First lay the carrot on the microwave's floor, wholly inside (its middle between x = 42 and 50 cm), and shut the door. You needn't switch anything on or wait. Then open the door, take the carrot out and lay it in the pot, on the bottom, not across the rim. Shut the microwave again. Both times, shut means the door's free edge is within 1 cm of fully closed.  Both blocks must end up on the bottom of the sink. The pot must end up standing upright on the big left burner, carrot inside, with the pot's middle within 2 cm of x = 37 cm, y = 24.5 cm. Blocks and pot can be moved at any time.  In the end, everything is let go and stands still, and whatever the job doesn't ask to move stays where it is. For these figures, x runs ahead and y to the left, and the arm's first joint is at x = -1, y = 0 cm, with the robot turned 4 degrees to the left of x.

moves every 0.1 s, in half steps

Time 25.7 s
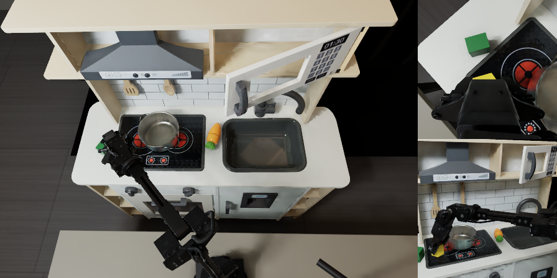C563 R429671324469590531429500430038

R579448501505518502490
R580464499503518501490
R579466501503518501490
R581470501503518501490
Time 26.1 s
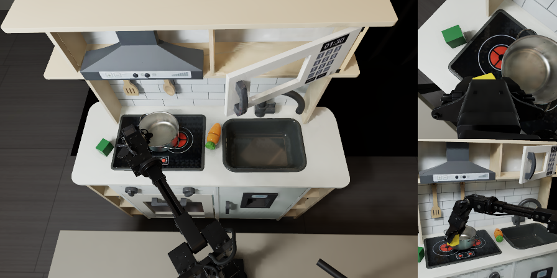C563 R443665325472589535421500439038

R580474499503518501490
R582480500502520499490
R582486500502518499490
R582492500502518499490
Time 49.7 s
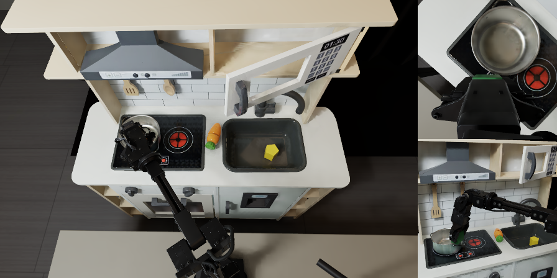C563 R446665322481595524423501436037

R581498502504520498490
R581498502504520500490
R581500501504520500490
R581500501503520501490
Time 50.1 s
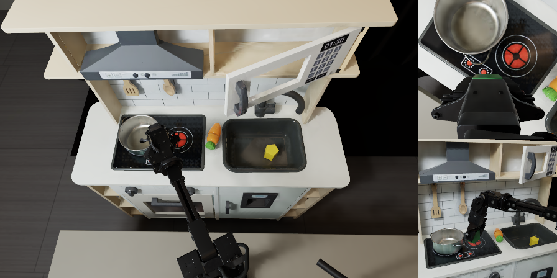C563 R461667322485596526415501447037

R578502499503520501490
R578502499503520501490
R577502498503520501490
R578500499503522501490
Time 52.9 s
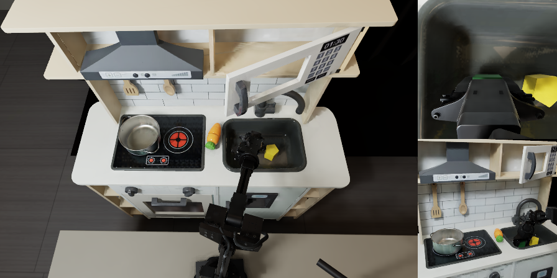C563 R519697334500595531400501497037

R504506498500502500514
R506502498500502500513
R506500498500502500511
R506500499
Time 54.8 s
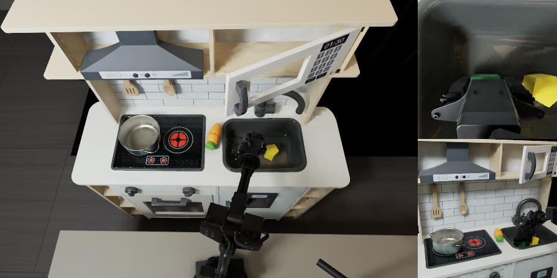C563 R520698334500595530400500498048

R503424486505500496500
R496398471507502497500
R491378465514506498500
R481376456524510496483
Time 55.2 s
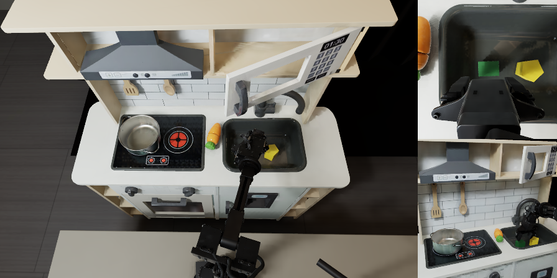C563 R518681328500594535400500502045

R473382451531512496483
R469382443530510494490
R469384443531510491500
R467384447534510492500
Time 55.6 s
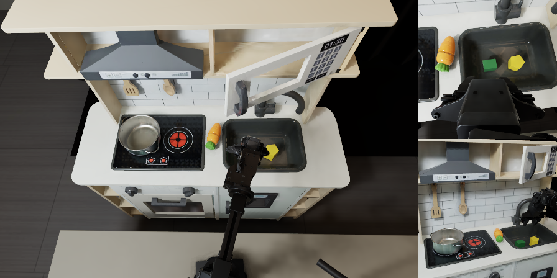C563 R514659319508584553401501514032

R464382446534510492500
R468380446534512492500
R467376449535510491500
R471376458537510489500
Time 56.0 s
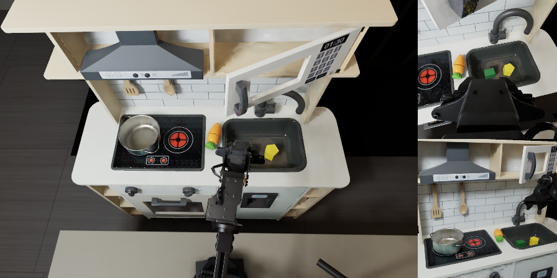C563 R510636309519570569403501526032

R473378466537512489500
R477388488534510488500
R481398506531508487500
R487412516528508488500
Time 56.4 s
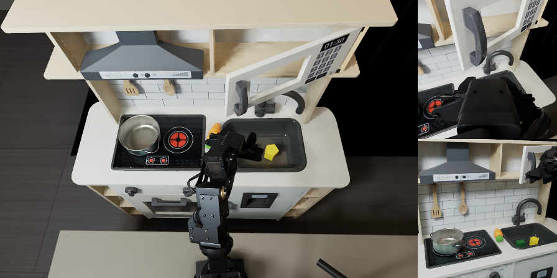C563 R508612306533547582407501537032

R490422524526506489500
R500462535515504494500
R504492535
R511500530503502501500
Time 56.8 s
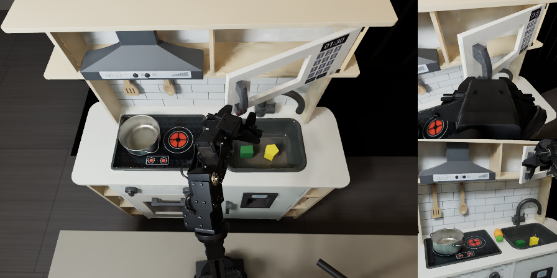C563 R508605312537538585408501539032

R509500516
R505502513
R505502513
R506506515
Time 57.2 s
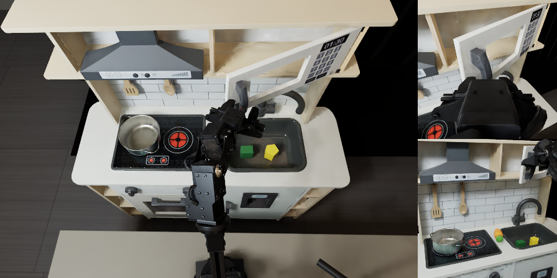C563 R509606315537537585408500540032

R505506513499498498500
R505508513
R505506513
R505506511
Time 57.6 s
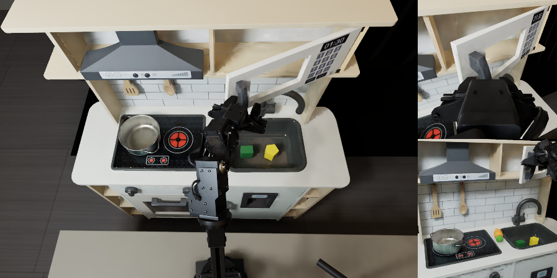C563 R510606317537536586408500539032

R501504506498500501468
R500504504498500501468
R501504502497500499482
R498502501499500498482
R501502502499500498482
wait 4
R511498474
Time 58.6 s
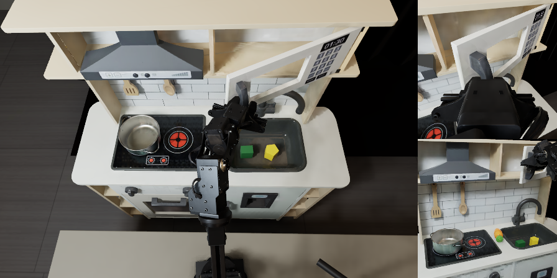C563 R510606317536536586408500539018

R524494449502498499490
R522494456
R528500458
R528500453499500498490
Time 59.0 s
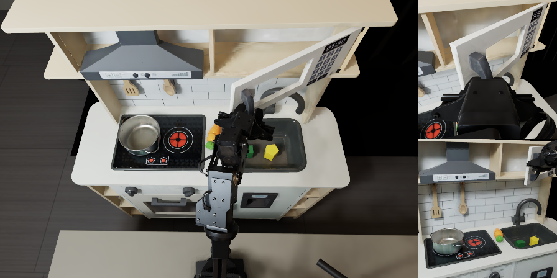C563 R513606313531536588406498534018

R534500451
R528500460499504498490
R525500466
R523500468
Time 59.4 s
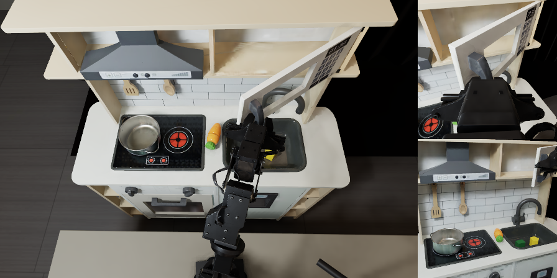C563 R516607308529536589405498532018

R524502470498504496490
R521500472498504496490
R519500472498506496490
R520502474497506497490
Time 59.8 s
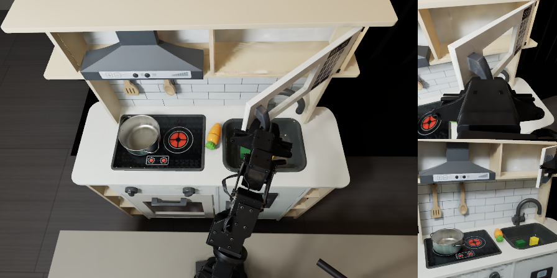C563 R518607306528536589405498531018

R520500474497504497490
R518502475497504497490
R514502481497506497514
R509500485498506496509
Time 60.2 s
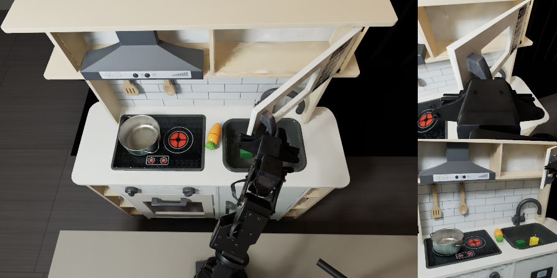C563 R521607303529537588405499532023

R506502489498504496506
R499498492
R496498491
R496498491
R496496491
R494496492
R495496493
R497498493
R496496491
R495496493
R494496492
R496496491
R497498493
R494496492
R494496492
R496496491
R497496493
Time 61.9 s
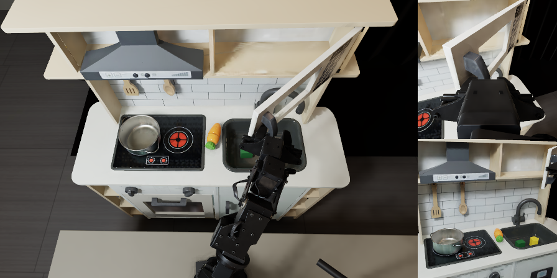C563 R522608303530537588405500533026

R488484466
R481472441
R476486438494506502521
R473502451490512502521
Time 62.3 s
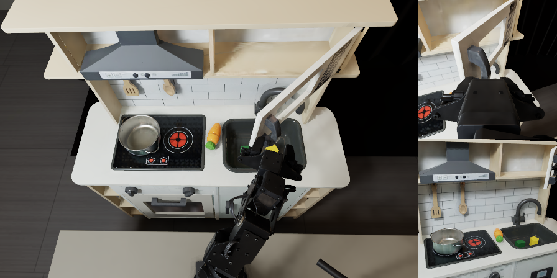C563 R521607295534542584407501537040

R463532474488504503512
R452552494489492505500
R454560504490488502500
R459556511494488501500
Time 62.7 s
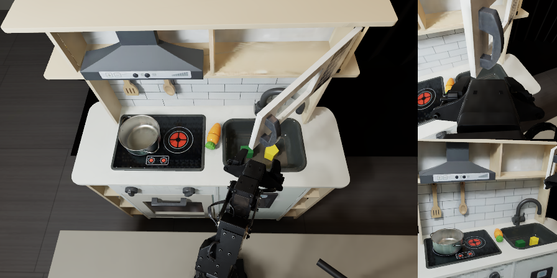C563 R515618294534551579408502539047

R462556514496488502500
R467558514496488502500
R469556515496490502500
R471556519496492502500
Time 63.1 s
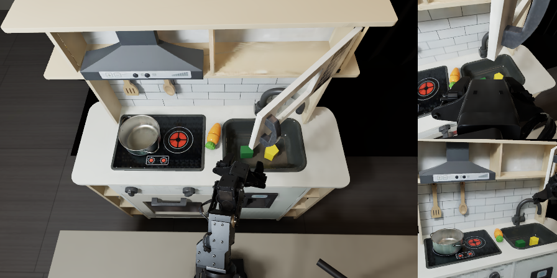C563 R510631299530555578406502534047

R471556523494492502500
R472556525494494501500
R472556527496494500500
R469560530496492500500
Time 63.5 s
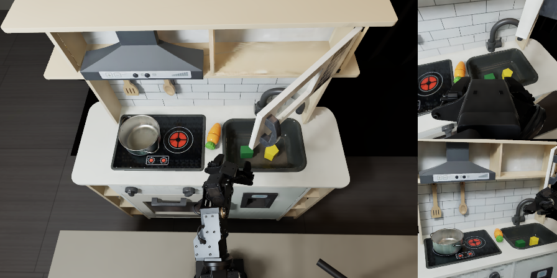C563 R505642304527556578405501531047

R470562532496494500500
R469560530
R466560532
R464560533496496500500
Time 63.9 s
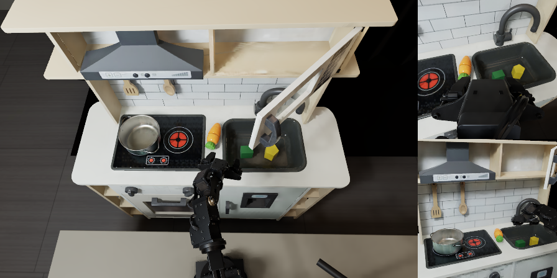C563 R500654311526557578405501531047

R465560535496494500500
R465560536497494499500
R468558533
R471550528
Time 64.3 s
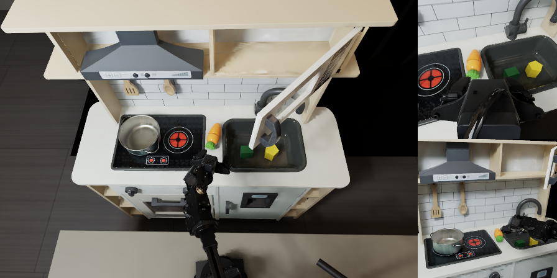C563 R495665318525558578404501530047

R474538522
R480532515
R482526514
R483522512
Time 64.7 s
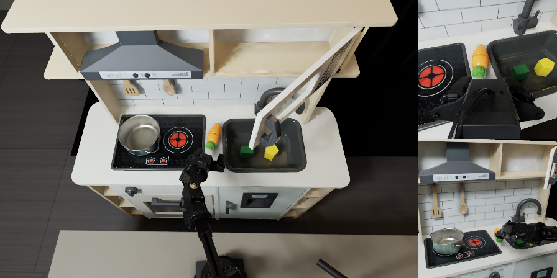C563 R492671321524558578404501529047

R487516510
R488512507
R490510507
R490510507
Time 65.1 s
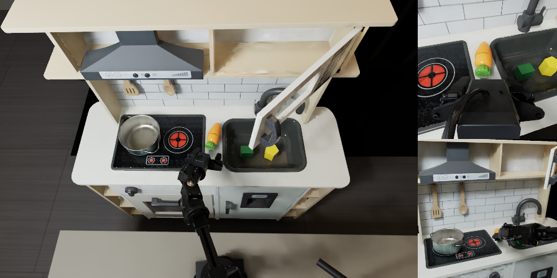C563 R490674323524558577404501529047

R487510505
R488510507
R491508504
R494502501
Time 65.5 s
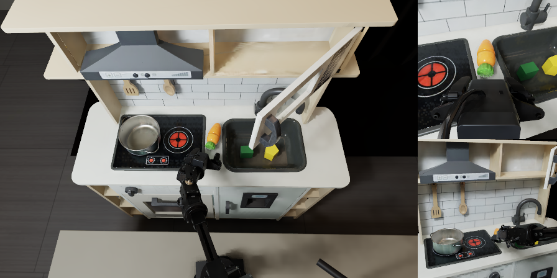C563 R489676324524559577404502529047

R494498501
R494498501
R494498501
R496498500
R493498499
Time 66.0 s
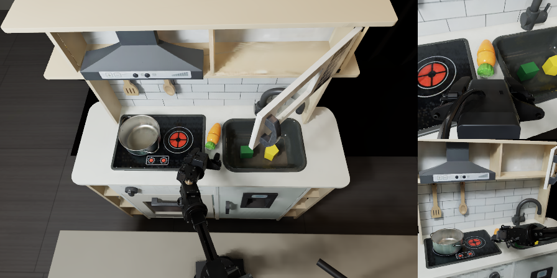C563 R489676324524559577404502529047

R493498499
R496498500
R496498500
R496498500
R496496500
R496498500
R502506514
R509514527503502501500
R510518528
R514512527
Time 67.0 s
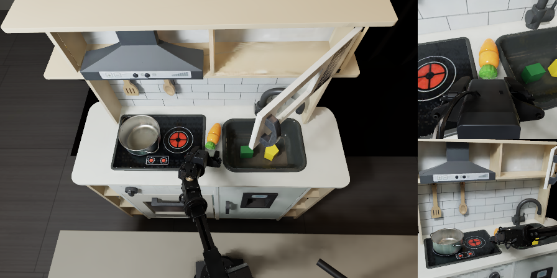C563 R489679328523559578404502527047

R509504516
R507502512
R505502513
R506506515
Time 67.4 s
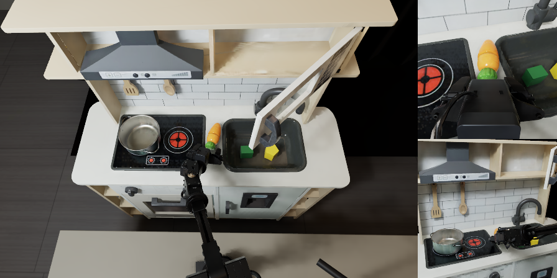C563 R490681330523559577404502528047

R506506515
R506504515
R506504515
R507502510
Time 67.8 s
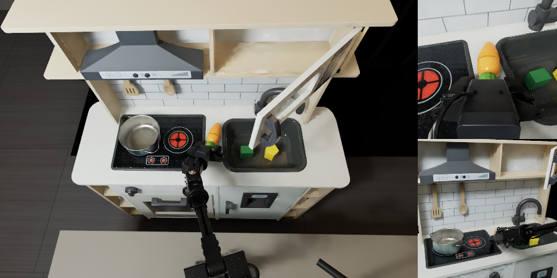C563 R491682333523558578404501528047

R504502505500502500460
R502500504500502500460
R501500502500502500467
R503498501500502500471
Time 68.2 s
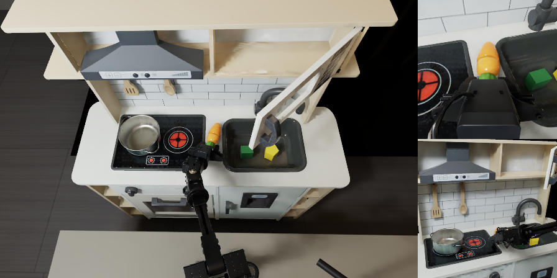C563 R491682333523558578404501528030

R503498501500502500471
R503500501500502500471
R503498503
R503498501
hold
R503498501
hold
R503498501
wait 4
R502460495503502501490
R503422488503504503490
R504392479508512503490
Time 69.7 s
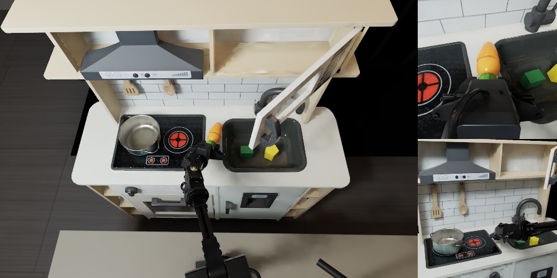C563 R493676332527561575405503531029

R503368477515518500490
R508368473515522500490
R509372470514524498490
R513372470514526498490
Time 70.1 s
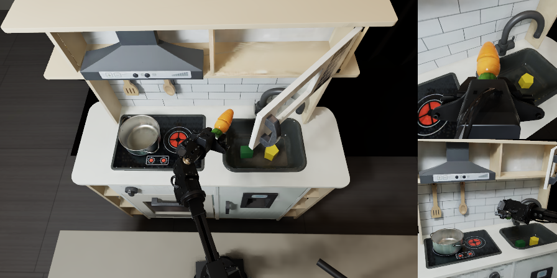C563 R497651327544554572414503550029

R516374471514524496490
R528384484510526493490
R542392495507528491490
R551408513506522493490
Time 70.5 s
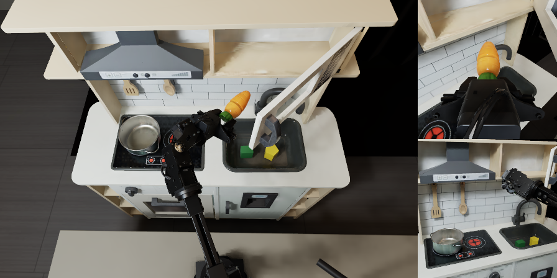C563 R503626324557547567424501565029

R557426526504516498490
R559448531502512499490
R557464537502508499490
R552472545502506499490
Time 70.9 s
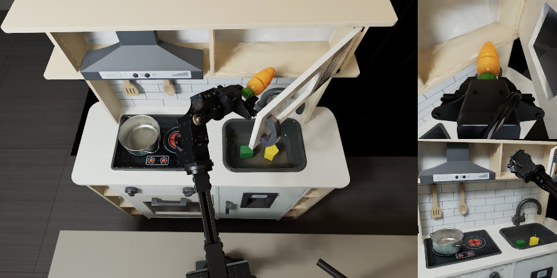C563 R514615330563545563429501571029

R550474551502506499490
R532486560501504497490
R517496566
R510510565
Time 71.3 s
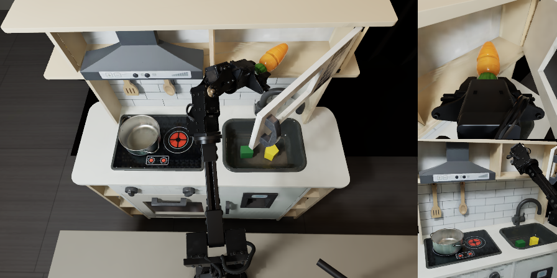C563 R520611342565542563431500572029

R513516555499500498490
R514514542
R506506524
R508504518
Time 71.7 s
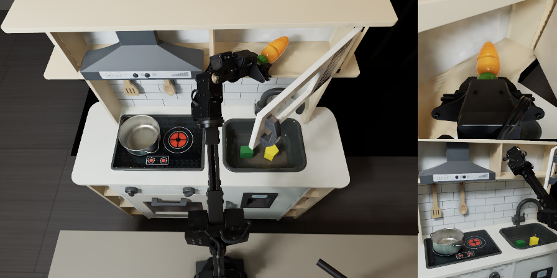C563 R522614349566543562431502573029

R512504517
R513506516
R510504513
R507504510
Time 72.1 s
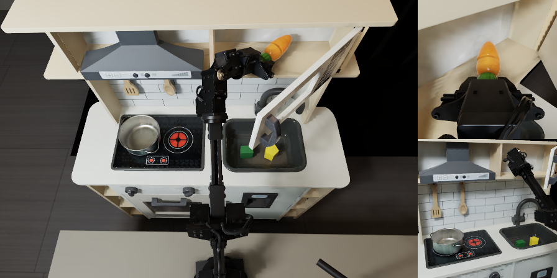C563 R524615352566543561431502573029

R506504508
R506506508
R506508508
R502504506
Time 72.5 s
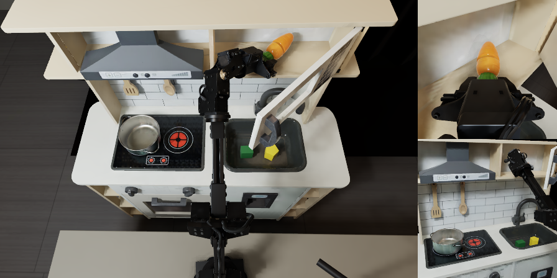C563 R525616353566542562431502573029

R501504502501500502516
R496500502503498501516
R498500501502498499513
hold
